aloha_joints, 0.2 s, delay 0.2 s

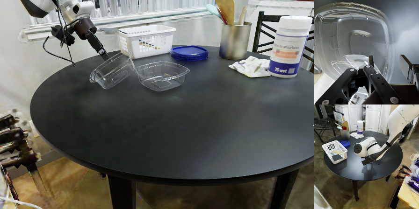R joints 27 33 6 -106 -47 114 95, 561 183 79, 18 -64 -75, 57 69 -46, 46. Camera 158 -551 314, 59 66 -48, 74 -68 -3
[0.472, 0.577, 0.104, -1.853, -0.828, 1.994, 1.656, 0.53]

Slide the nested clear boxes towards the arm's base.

[0.463, 0.599, 0.109, -1.833, -0.829, 1.996, 1.658, 0.52]
